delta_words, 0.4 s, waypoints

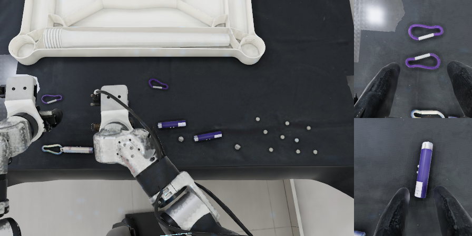R -102 695 177, -4 89 45, 100 0 9, 25. L -269 678 192, -3 88 48, 100 0 8, 54. Camera 719, 3 96 26, 100 -3 0

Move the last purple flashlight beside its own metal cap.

R right 1 down 14 away 8 tipaway 0 open 1 L right 0 close 1
